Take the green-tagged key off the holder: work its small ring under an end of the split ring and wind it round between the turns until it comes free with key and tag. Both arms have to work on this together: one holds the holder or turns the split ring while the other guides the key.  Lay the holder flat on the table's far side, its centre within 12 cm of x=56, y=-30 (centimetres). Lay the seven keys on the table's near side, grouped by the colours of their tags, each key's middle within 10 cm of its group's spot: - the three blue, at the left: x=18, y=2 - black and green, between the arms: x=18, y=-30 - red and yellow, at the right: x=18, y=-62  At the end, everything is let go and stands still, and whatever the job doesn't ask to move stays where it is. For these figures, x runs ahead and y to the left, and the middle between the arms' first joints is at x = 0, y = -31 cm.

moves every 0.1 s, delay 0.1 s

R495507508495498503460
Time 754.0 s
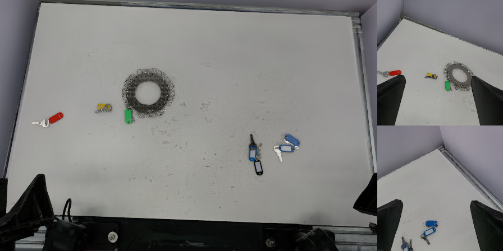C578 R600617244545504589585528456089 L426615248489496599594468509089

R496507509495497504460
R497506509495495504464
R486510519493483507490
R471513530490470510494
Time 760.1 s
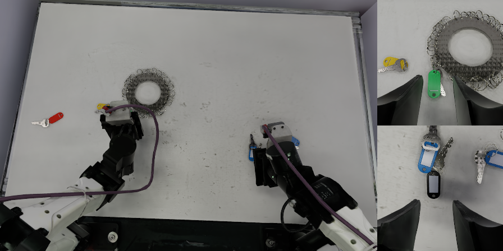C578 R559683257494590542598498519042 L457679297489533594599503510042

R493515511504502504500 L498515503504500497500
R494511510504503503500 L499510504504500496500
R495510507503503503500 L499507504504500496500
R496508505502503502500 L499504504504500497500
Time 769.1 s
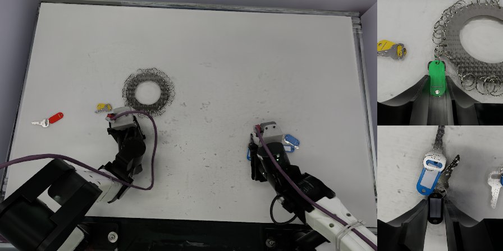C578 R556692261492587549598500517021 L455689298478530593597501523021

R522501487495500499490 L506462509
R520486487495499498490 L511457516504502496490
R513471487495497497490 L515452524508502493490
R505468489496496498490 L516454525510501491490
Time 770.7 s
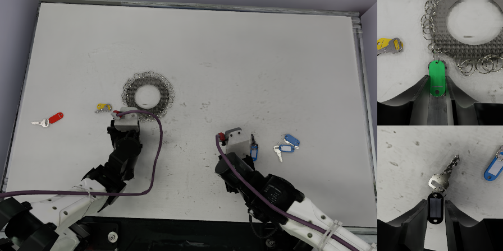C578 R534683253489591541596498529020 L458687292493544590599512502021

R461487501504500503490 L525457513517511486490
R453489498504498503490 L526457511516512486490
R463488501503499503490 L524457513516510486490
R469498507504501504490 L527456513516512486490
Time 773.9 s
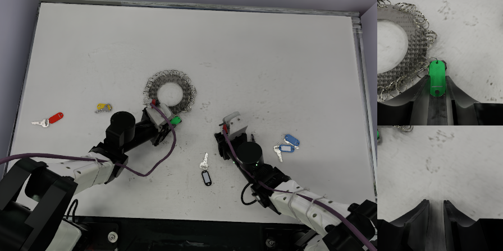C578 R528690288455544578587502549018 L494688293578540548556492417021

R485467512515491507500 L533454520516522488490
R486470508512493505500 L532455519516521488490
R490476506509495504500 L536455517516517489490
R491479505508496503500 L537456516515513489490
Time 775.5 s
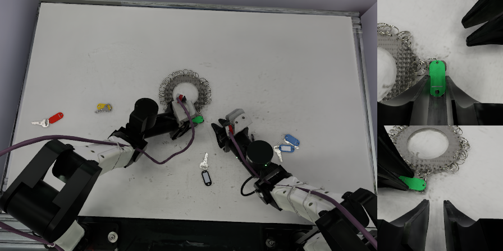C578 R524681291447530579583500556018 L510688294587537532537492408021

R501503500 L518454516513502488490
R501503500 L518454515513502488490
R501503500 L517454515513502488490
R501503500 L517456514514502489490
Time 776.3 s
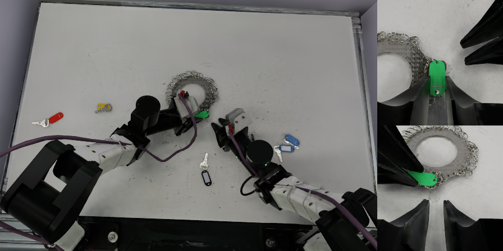C578 R524681291446530579583500556018 L514681297590530533536494407021

R500503499 L503481504507501496490
R500503499 L502485503505501497490
R501503499 L501493501503500499490
R501502499
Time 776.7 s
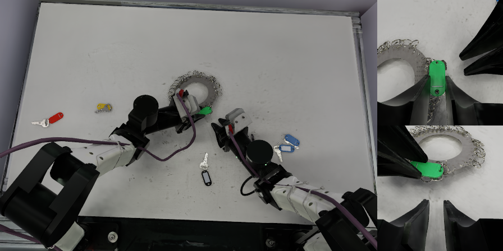C578 R524681291447530579583500556018 L515675298591523534535499406021

L498503500
L498504500
L498504500
L498504500
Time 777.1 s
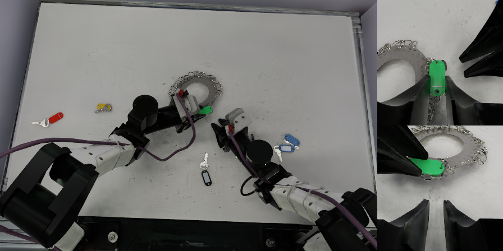C578 R524682291447531579583501556018 L515675298591523534535499406021

L498504500
L499504500
L499504500
L498504500
L498504500
L499504500
L499504500
L499503499
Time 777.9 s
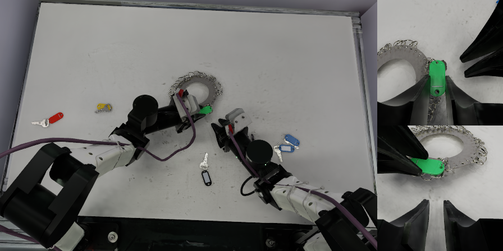C578 R524682291447531579583501556018 L515675298591523534536499407021

L499503499
L499503499
L500502499
L500502499
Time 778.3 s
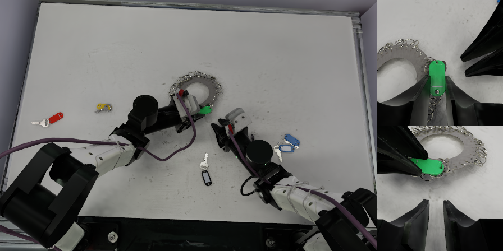C578 R524682291447531579583501556018 L515676298591524534536499407021

L500502499
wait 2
L500506499
L500511498
L500515497
L501519496
L501521494
L502521493
L504516492
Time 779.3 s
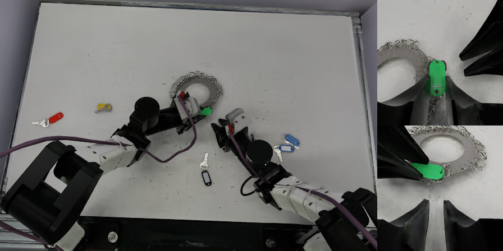C578 R524682291447531579583501556018 L516678297591524534535499406021

L506512492
L507509491
L507507490
L504503494
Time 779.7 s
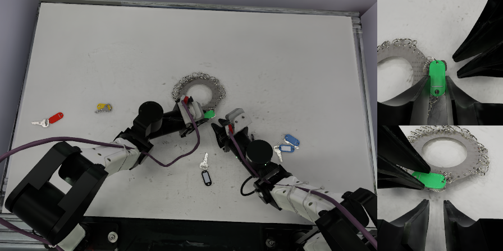C578 R524682291447531579583501556018 L519679295591524534535500406021

L502498498
L497494504
L495490507
L493487510
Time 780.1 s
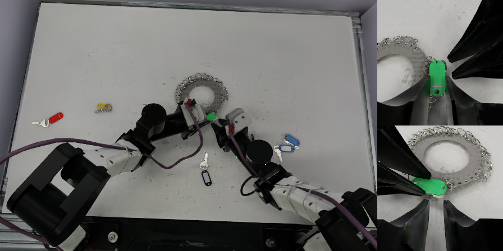C578 R524682291447531579583501556018 L519680293591526534535500406021

L494484511
L494483513
L494483513501501497490
L494483512501501497490
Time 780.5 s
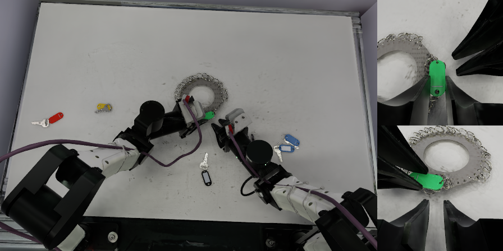C578 R524682291447531579583501556018 L517679295590527534536498407021

L495483511501502497490
L496483510502502497490
L497483509502502497490
L498486506502502498490
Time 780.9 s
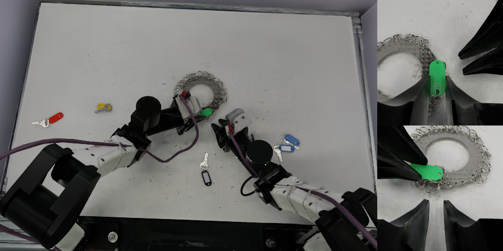C578 R524682291447531579583501556018 L515677297590527534536497407021

L499487506502502498490
L500487506502502498490
L500487506502501497490
L500487506502501497490
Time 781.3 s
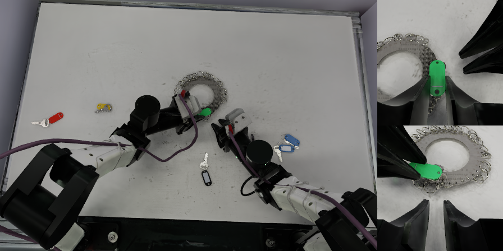C578 R524682291447531579583501556018 L515677297590527534536497407021

L500487506502501497490
L500487506502501497490
L501489504502501498490
L501494501
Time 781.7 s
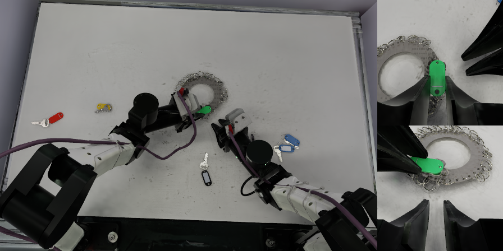C578 R524682291447531579583501556018 L515675298591525534535498406021

L501498499
hold
hold
hold
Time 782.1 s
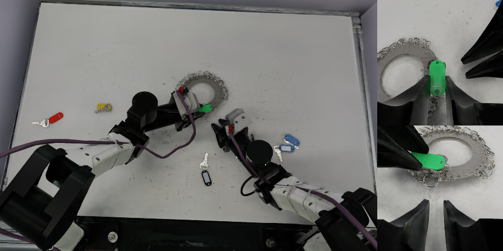C578 R524682291447531579583501556018 L515674298591524533535498406021

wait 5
R498500504501505500500
R496499507501510500500
R495499510500515500500
R492498512500518500500
R492497517500520500500
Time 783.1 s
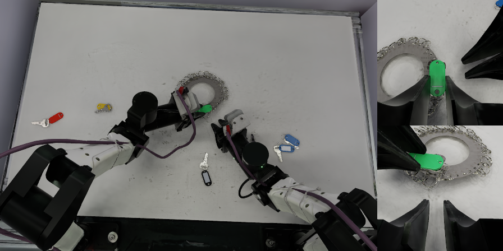C578 R523682291454531583587500549018 L515674298591524533535498406021

R495498518500522500500
R498501516500517500500
R499503514499512500500
R500503511499507500500
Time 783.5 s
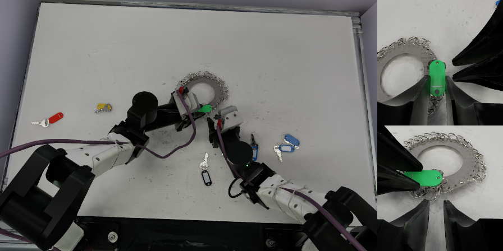C578 R522681295467530589594500535018 L515674298591524533535498406021

R497501511499505500500
R495500512500503500500
R496500511
R496501511
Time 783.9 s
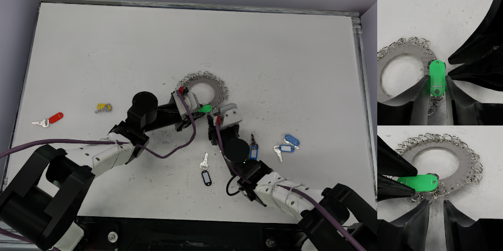C578 R521681297469530590594500533018 L515674298591524533535498406021

R496500512
R495500511
R496500510
R497501506
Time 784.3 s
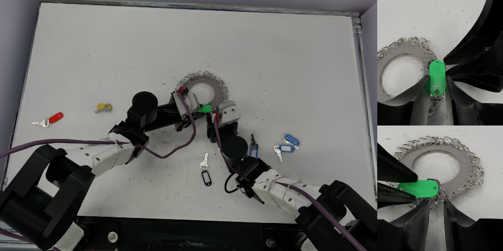C578 R521681298469530590595500532018 L515674298591524533535498406021

R497501505
R497500505
R497500505
R497500505
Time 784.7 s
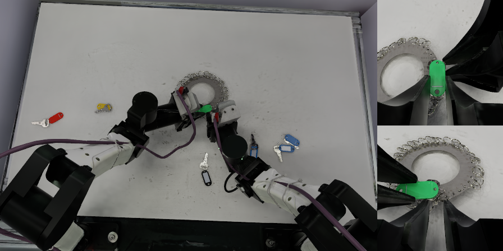C578 R520681299469530590595500532018 L515674298591524533535498406021

R499501503
hold
hold
hold
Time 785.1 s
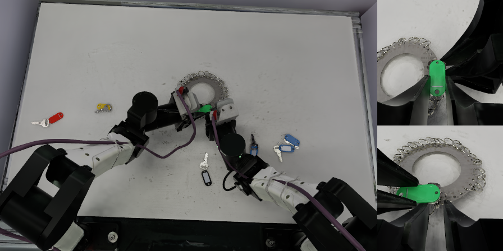C578 R520682299469531590595500532018 L515674299591524533535498406021

hold
hold
R500499501500500500482
R500499501500500500482
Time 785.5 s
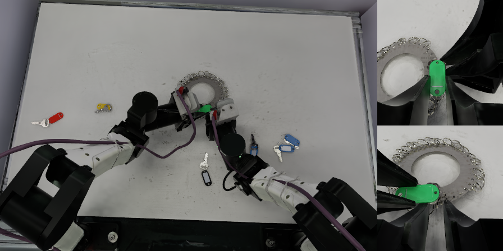C578 R520682300470531590595500532014 L515674299591524533535498406021

R500499501500500500490
R500499501500500500493
R499499501500500500493
R500499501500500500493
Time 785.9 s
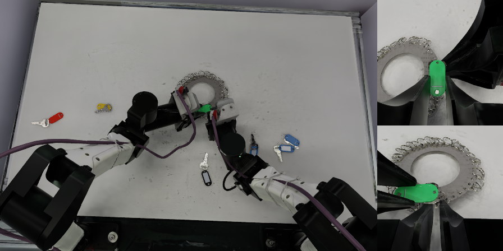C578 R520682300470531590595499532007 L515674299591524534535498406021

hold
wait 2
R500500500501498501493 L498502501500503500490
R500501500 L495503502500505500490
R500503499501496501493 L492505503500507501490
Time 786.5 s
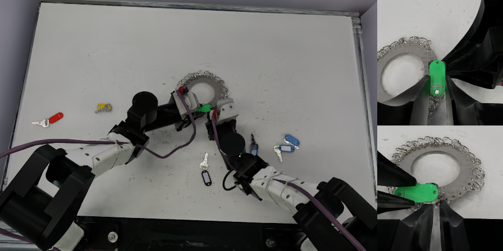C578 R520682300470531590595500532007 L515674299591524534535498406021

R501505498501495500493 L491508504499508501490
R501508496500494499493 L491512504499509501490
R503511495499494498493 L492517503499509502490
R505515493499494496493 L493521503499509502490
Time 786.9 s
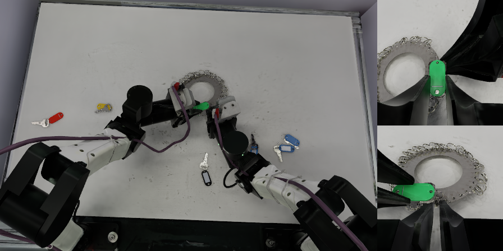C578 R519680301465528590593503535007 L512673301593523528529499404021

R506517492498494496493 L494523502498509503490
R506516491499495496493 L496521501498507503490
R506516491499495496493 L495522500497507503490
R506515491499495496493 L495523500497507503490
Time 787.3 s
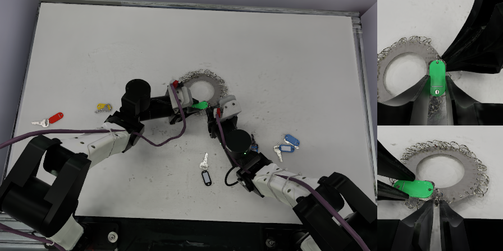C578 R519681301462528588592503538007 L512675301594524523523500403021

R506515491499496496493 L494523501496506502490
R506514491499495496493 L494523501496506503490
R505513491499495496493 L494522501496506503490
R505512491499495496493 L494520501496505503490
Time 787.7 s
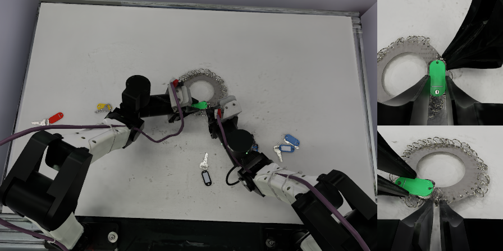C578 R519682301459528587591503542007 L512676302595525517518501402021

R505511491499496496493 L494520500496503502490
R505511492499497496493 L494520498496502502490
R505510494499499496493 L494519499496501502490
R505509494499499497493 L494518499496501502490
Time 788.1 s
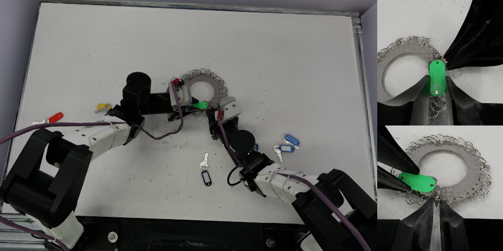C578 R519683300457528586590502544007 L512676302596525515515501401021

R504509495498500497493 L494518500496501502490
R504508496498500497493 L494516501497500502490
R503505499 L495510502
R503503500 L497504502
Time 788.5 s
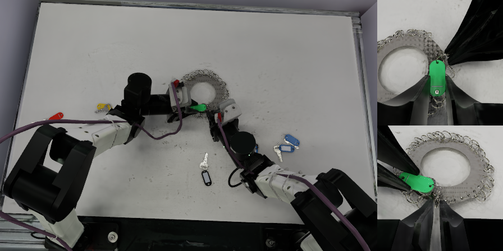C578 R520684299456529585589501546007 L511680302596526512513499401021

R503503500 L497502502
R503503500 L497502502
R503503500 L497503501
R503502500 L498502501
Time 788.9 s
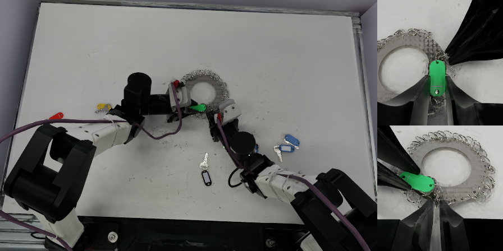C578 R520684299456530585589501546007 L511680302596526512513499401021

R504502501 L498502502
R504501501 L498502502
R504501501 L498501502
R504500501 L498501502
R503501501 L498501502
R503500502 L498501501
R503500502 L499500501
R503500502
R503500502
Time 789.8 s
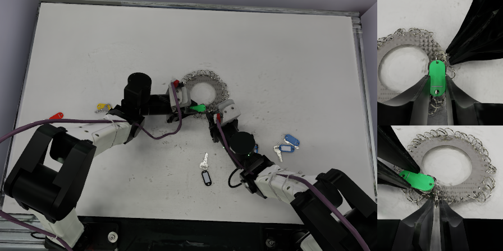C578 R520685299456531585589500546006 L511681301596527512513498401021

R503499502
R502499501
R502499501
R502499501
R502499501
R502499501
R501499501500501500514
R501499501500501500506
hold
R487492497502494505500 L507499493499503499490
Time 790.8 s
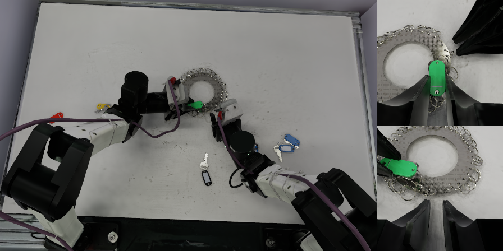C578 R526688300467535588593496537013 L507681306594528519520499402021

R480489495503491507500 L513499487499506499490
R478488495503490507500 L513499487499506499490
R479488496503491507500 L511499488499505499490
R481489496498492504500 L507499491499504499490
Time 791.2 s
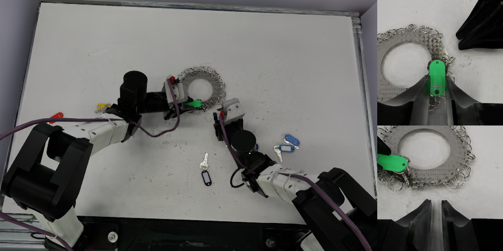C578 R525687300464534587592497539012 L509681304595528517518499402021

R487492496492494500500 L502499495499503499490
R492494498488497496500 L500499497
R494496500484499494500
R497503499481500492500
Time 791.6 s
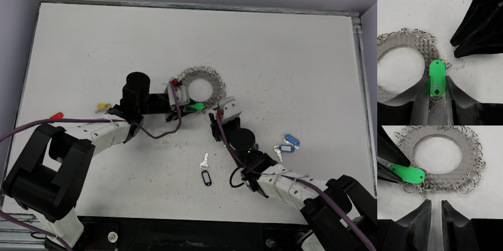C578 R522684299460537584590498543012 L510681303595527514515498401021

R501512495478500490500
R504515493477500490500
R505514492477501490500
R506511493477501490500
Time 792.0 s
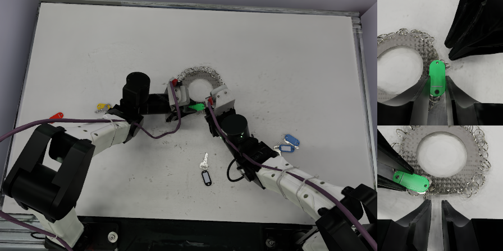C578 R520684300463551577589498545012 L510681302595527513514498401021

R506509494478502490500 L500501500
R508509494477502490500 L501501500
R509513493477502489500 L501502499
R510518492475502488500 L501503499
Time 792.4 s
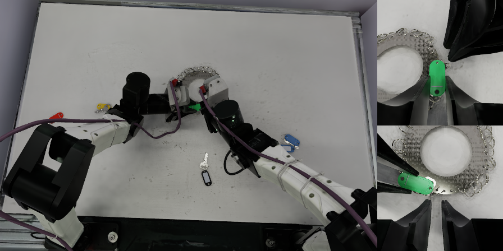C578 R518681301466565568589498546012 L510681302595527513514498401021

R511523490474502487500 L500503500
R512523489474503487500 L501504499
R512520489475503487500 L501504499
R512518489475503488500 L501505498
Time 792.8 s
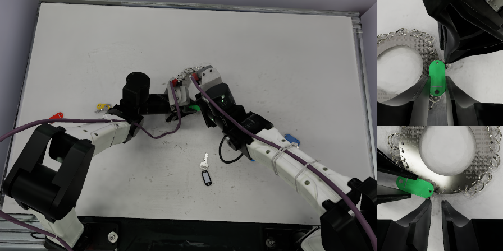C578 R518683301472578556589498546012 L510681302595527513514498401021

R512517489475503488500 L502505498
R513517488475503488500 L502505498
R514516487474503487500 L502505498
R514515487479503490500 L502504498
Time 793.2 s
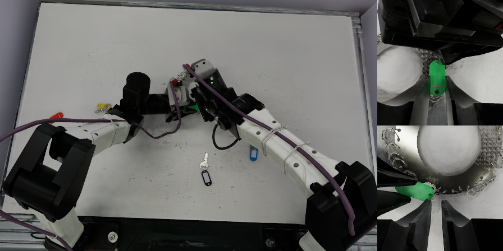C578 R517684302479588542588499547012 L510682302595527513515497401021

R514513487484503492500 L502503498
R514512486489503495500 L502502498
R512509489491503496500 L501501499
R510508493493503497500
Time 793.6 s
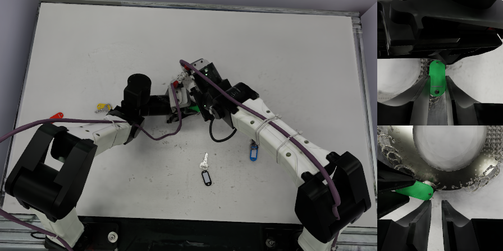C578 R518686301483592535588499547012 L511682302595527513514499401021

R509508493493504497500 L498502500
R508507495494503498500 L499502500
R505505496496502498500 L499502501
R503502497497501499500 L499501501
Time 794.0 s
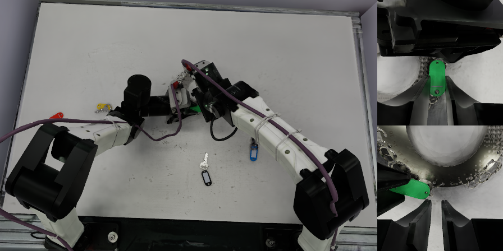C578 R521688299486594530589499545012 L511682301595527513514498401021

L499501501
R499498501
hold
hold
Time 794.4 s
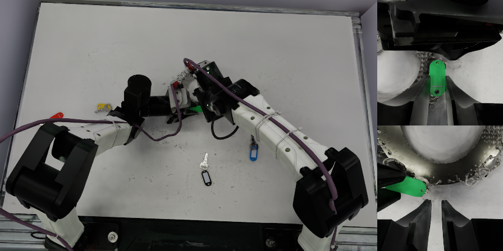C578 R521687299486595529590500544012 L511682301595527513514498401021

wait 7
R498500498501501500505
R497499496501503500505
R495499495501504500500
R493499494501504500500
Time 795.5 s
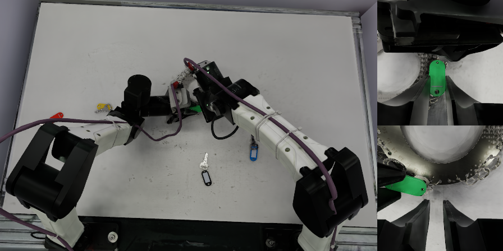C578 R521687299486595529590500543016 L511682302595527514515498401021

R492500494501504500500 L499500500
R492501495501504499500 L498500500
R494502498501504499500 L498501501
R495503501501504498500 L497501501
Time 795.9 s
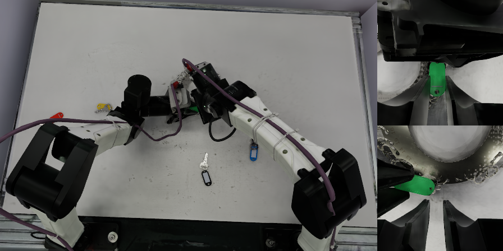C578 R519687297486595529592501540017 L511682302595527514515498401021

R495503503501502498500 L497501503
R495502504 L496501504
R496501503 L495501505
R496501503 L495501506
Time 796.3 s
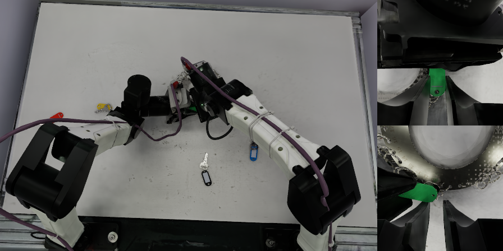C578 R517688299486595529593502538017 L510683302595527514515498401021

R496501503 L496500506
R497501503 L497499505
R497500502 L498497505
R497499503 L499496504502502499490
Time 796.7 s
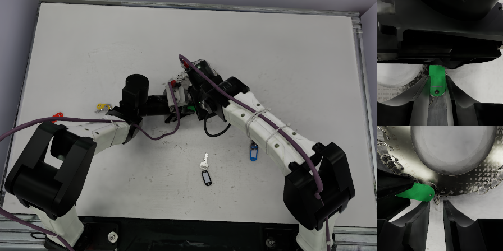C578 R516689300487595529593502538017 L508684303595528515517496401021

R498499502 L500496504502503499490
L501495503502503499490
L501495503502503499490
L501495503502503499490
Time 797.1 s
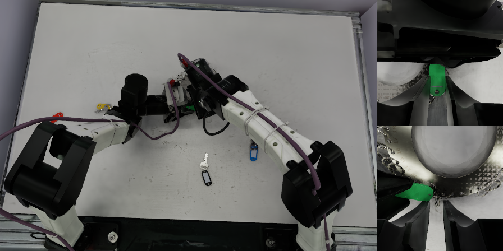C578 R516689301487595529593502538017 L508684303595529515517496402021

L502495503502503499490
L502495503502502499490
L501496502
hold
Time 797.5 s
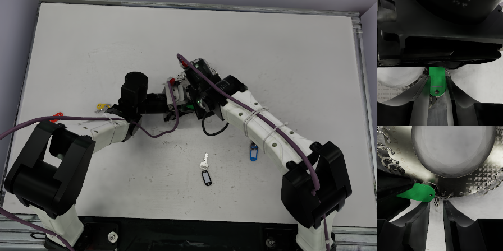C578 R516689301488595530593500538017 L508683303595528514515498401021

hold
hold
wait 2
R500501502
R500501502501500501483
